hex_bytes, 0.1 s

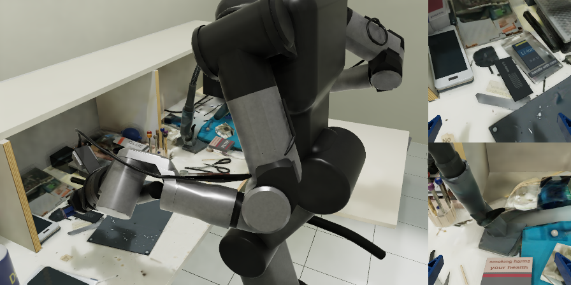R 77 530 1198, -85 45 27, 33 6 94, 101. L -301 555 705, -54 60 59, 72 -3 69, 101. Camera 702, 1 48 88, 100 -2 0

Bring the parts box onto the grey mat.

74C8727DB7847A984E000800800800800800800000
